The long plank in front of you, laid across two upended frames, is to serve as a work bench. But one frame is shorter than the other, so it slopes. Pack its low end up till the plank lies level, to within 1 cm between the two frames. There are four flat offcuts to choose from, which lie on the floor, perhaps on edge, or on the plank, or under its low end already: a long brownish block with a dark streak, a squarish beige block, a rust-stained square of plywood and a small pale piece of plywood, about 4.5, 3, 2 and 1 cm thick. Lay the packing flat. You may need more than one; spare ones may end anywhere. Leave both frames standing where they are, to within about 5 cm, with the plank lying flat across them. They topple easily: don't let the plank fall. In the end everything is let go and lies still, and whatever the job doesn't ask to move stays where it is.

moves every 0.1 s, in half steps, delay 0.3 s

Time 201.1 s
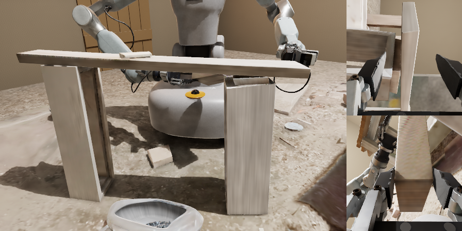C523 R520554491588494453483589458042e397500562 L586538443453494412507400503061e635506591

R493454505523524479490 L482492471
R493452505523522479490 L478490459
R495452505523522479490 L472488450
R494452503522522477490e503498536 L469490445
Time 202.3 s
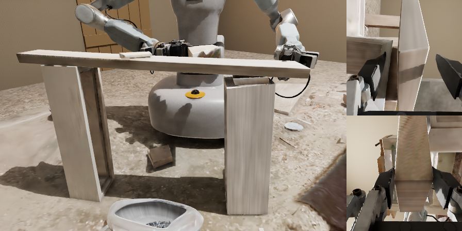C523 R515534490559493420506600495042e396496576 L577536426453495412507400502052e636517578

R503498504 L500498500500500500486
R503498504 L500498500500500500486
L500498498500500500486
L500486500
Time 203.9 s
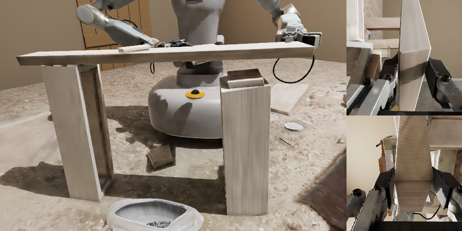C523 R515534491559492420507600495042e397497577 L577522426453499412498400502028e639512579

L498474500497500496490
Re503500514 L498474500
Re503500514 L498478500
L498482500
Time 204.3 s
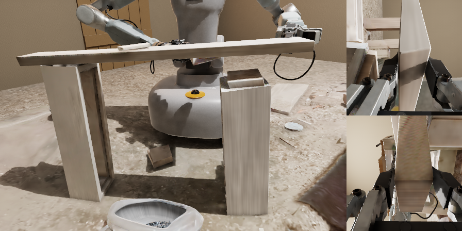C523 R516534491559492420507600495042e397497578 L577519426453499411497400503028e639512580

L498480500
L498482500
L498486500
L498490500
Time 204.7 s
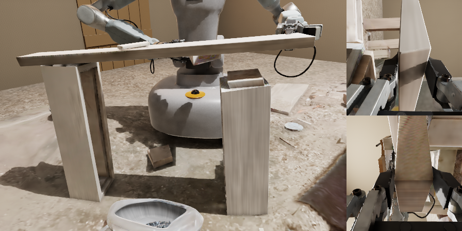C523 R516534491559493420507600496042e397497579 L577517426453499411496400503028e640511580

L498490500
L500490500
L500492500
L500494500
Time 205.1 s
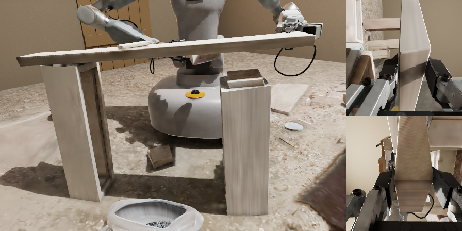C523 R515534491559492420507600495042e397497579 L577517426454499411496400503028e640511580

hold
hold
hold
hold
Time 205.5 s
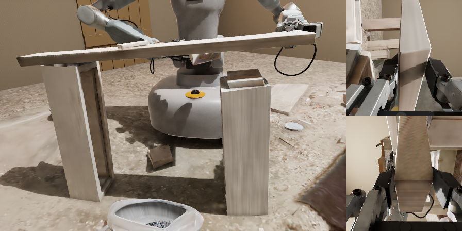C523 R515534491559492420507600495042e398498578 L577516426454499411496400504028e640511580

hold
R508500480
R517500462
R521496441500502500490
R526496432500504500490
R519492450e523542492
R519494450500504498490e526544495
R521500441
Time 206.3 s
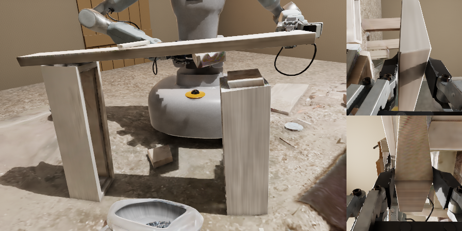C523 R520535481559494419506600497042e400505576 L577516426454499411496400504028e640511580

R522496445
R519496441500504500490
R525498436e538550476
R522494443e535544483
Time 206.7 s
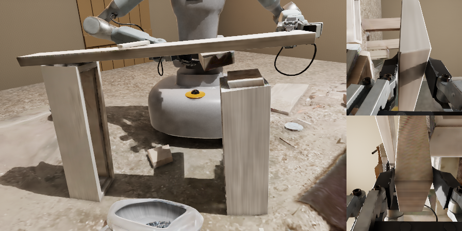C523 R525534471557493418507600497042e406514572 L577516426454499411496400504028e640511580

R519496441500504498490
R523502437
R522496443500504498490
R517496450
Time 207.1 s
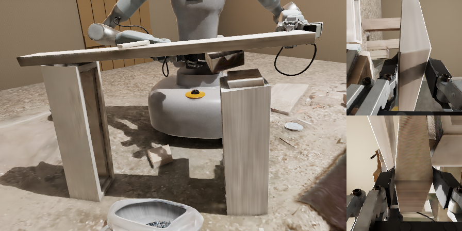C523 R530534460556495417507600498042e412522567 L577516426454499411496400504028e640511580

R516502456
R513500459500502500490e530526484
R510500468e527522493
R508502476
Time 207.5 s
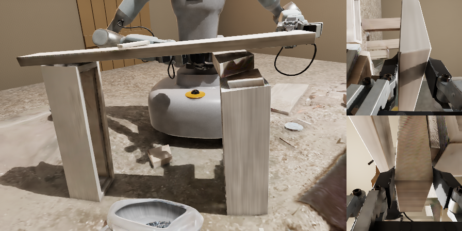C523 R534534450554494416508600498042e418528561 L577516426454499411496400504028e640511580

R506506480500502500490
R504504481
R503502483
R501502485
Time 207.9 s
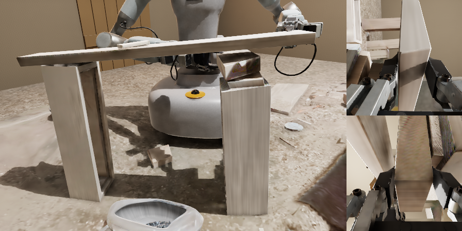C523 R536535445554494416508600499042e422531559 L577516426454499411496400504028e640511580

R504504489
R502506491
R501504494
R501504494
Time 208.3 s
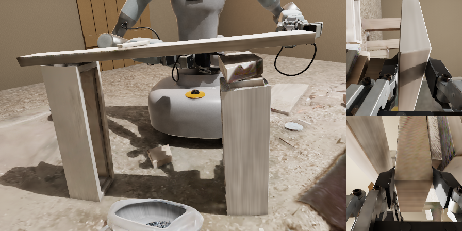C523 R537536443553494415508600498042e424532557 L577516426454499411496400504028e640511580

R501504496
R499504496500502500514
R500504498500502500514
R500504498500500500512
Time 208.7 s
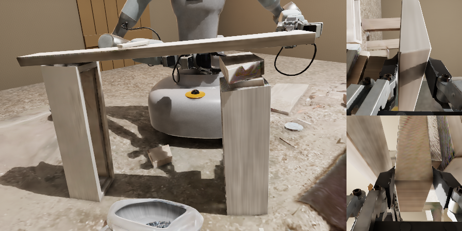C523 R537536442553494416508600498042e424533557 L577516426454499411496400504028e640511580

R498508500502500500505
R498510500
R498506500
R498506500
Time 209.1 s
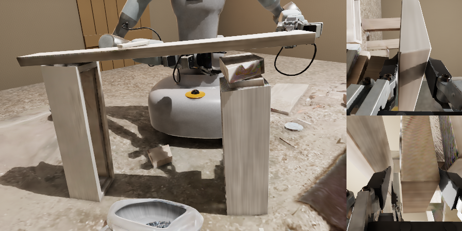C523 R538535442553493415509600497054e425533556 L577516426454499411496400504028e640511580

R498504500
hold
hold
hold
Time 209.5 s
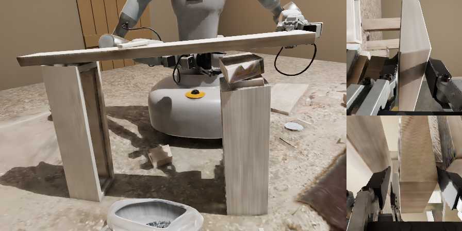C523 R537536442552493415509600498054e425533557 L577516426454499411496400504028e640511580

R490502514
R483502530
R473502548 L500502500
R467498561 L500504500
R477498541
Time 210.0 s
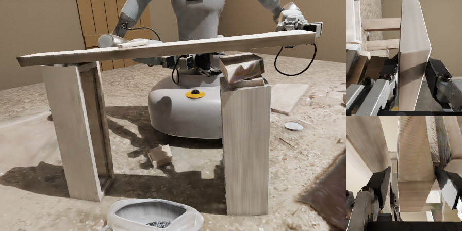C523 R535537444552494415509600498054e423531559 L577516426453499411496400504028e640511580

R480496543500500500512 L500510498
R469492553498500500512 L499516496
R470498555500498500509e472470556 L499516494
R474494546500498500512e481474548 L501520494502502502490
